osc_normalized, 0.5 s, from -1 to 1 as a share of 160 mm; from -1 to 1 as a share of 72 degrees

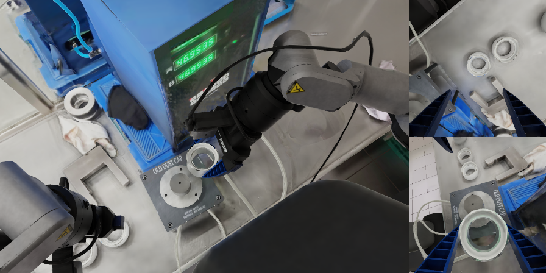R 306 -85 172, 3 64 -76, 96 -24 -16, 70. L 305 176 161, 0 0 -100, 50 87 0, 85. Camera 140 17 860, 29 -18 -94, -54 -84 0

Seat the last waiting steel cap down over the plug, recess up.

[-0.058, 0.332, -0.052, -0.072, -0.102, 0.191, -0.08, 0.000, 0.000, 0.000, 0.000, 0.000, 0.000, -0.68]
